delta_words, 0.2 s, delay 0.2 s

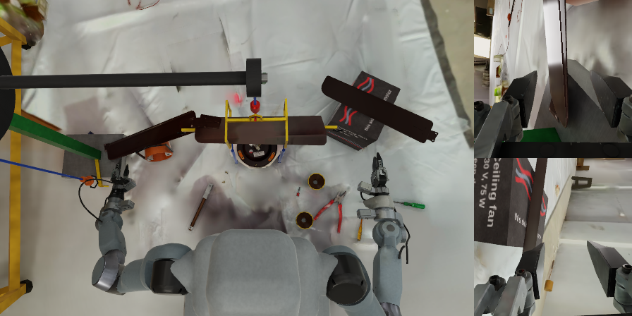R 461 1265 240, 3 18 98, -5 -98 18, 42. L -631 1471 263, -3 37 93, 27 90 -35, 49. Camera 1591, -6 98 19, 100 6 0

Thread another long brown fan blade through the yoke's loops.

R right 43 down 30 away 14 tipaway 3 cw 2 tipleft 1 open 8 L right 0 tipaway 0 open 1
